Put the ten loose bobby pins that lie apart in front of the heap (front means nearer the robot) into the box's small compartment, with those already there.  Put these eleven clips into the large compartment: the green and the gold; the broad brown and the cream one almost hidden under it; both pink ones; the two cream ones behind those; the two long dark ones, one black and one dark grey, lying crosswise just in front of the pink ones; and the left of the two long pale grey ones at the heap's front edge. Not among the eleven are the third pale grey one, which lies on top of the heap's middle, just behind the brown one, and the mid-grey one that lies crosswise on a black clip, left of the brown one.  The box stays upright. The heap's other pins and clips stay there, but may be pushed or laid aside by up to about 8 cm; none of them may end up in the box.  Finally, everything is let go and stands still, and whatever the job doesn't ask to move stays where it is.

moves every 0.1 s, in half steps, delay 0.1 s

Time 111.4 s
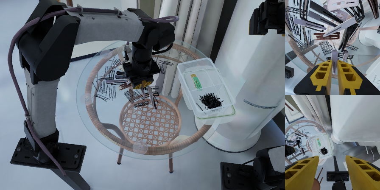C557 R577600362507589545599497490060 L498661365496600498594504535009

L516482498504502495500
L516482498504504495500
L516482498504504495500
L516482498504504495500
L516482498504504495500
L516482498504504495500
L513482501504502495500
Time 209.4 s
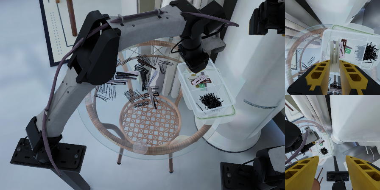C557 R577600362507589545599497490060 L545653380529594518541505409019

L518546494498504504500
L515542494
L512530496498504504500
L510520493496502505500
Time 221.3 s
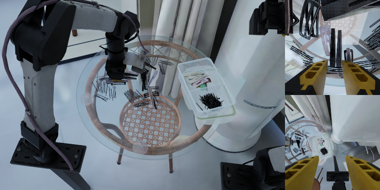C557 R577600362507589545599497490060 L477673386498600499492499400032

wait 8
L502500499499500498495
L502500499500500500495
L502500499500500500494
L502500499500500500494
L502500499500500500494
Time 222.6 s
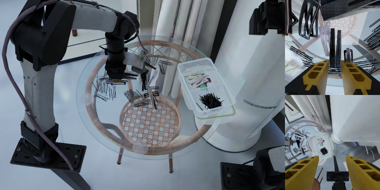C557 R577600362507589545599497490060 L477673386499600499492499400024

L502500499500500500494
L502500499500500500494
L502500499500500500494
L502500499500500500495
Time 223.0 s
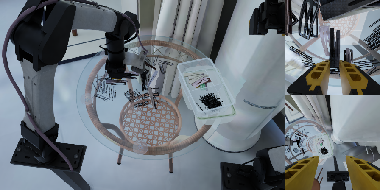C557 R577600362507589545599497490060 L477673386499600499492499400019

L502500499500500500495
L501478502500500500507
L502456503
L512432506
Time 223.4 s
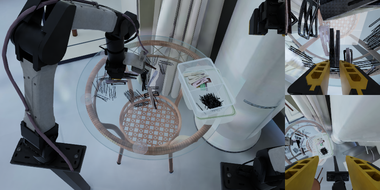C557 R577600362507589545599497490060 L476673384498600497492497400019

L528410522508500494500
L540412528514500492500
L544422523514500492500
L536440516512498493500
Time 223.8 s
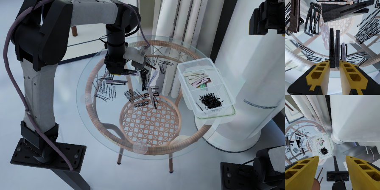C557 R577600362507589545599497490060 L478665385496600494492494401019

L525454514510498493500
L517464513510498493500
L514466512508498494500
L514466512508498494500
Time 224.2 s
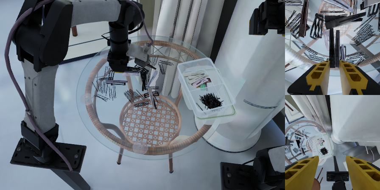C557 R577600362507589545599497490060 L480663385496600495491495401019

L515466514510498493500
L515466514510498493500
L515466514510498493500
L515466514510498493500
L515466514510498493500
L515466514510498493500
L515466514510498493500
L514468512508498494500
L510474507506500495500
L505480504
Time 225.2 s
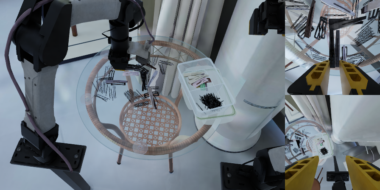C557 R577600362507589545599497490060 L481661386498600497492497400019

L503486500
L503488500
L503488500
L503488500
L503488500
L503488500
L503488500
L503492500
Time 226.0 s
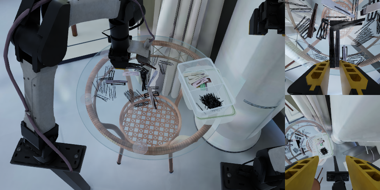C557 R577600362507589545599497490060 L481660386499600499492499400019

hold
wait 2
L520476500503494498500
L539454499505490494500
L562448500506488491500
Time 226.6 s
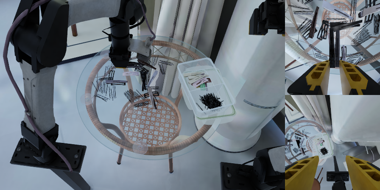C557 R577600362507589545599497490060 L483657386499600499492499400019

L574456496506488491500
L578468495504486492500
L551492495498488497500
L552516494494488499500
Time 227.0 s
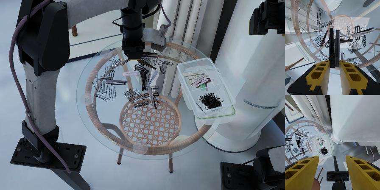C557 R577600362507589545599497490060 L496645386507600506496507400019

L560534491494488502500
L576536489494486502500
L556534489492490503500
L556534492494488502500
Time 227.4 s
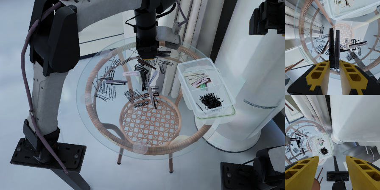C557 R577600362507589545599497490060 L507644384510599507500507400019

L561536492496486501500
L576538492496486501500
L555540490495490504500
L556540492498488501500
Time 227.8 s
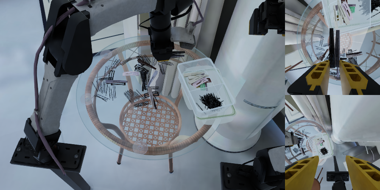C557 R577600362507589545599497490060 L518643382513599508504508400019

L562538494500486497500
L576538496502486493500
L556542496500490497500
L556550496500488497500
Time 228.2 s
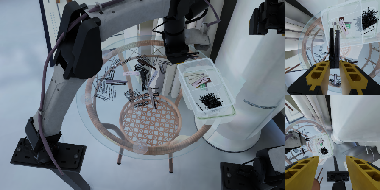C557 R577600362507589545599497490060 L529643379519598511508510401019

L564554500504486492500
L577558501506486488500
L555582494500488500500
L528602497495488511500
